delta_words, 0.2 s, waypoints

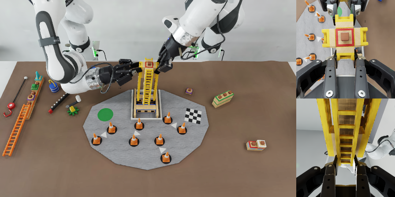R -17 609 600, 93 -36 1, 0 4 100, 31. L 57 616 602, -43 90 0, 2 1 100, 32. Camera 890, 3 81 59, 100 -3 0

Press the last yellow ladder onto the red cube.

R left 2 down 3 away 4 tipaway 2 close 25 L left 6 down 3 away 5 tipleft 1 close 26
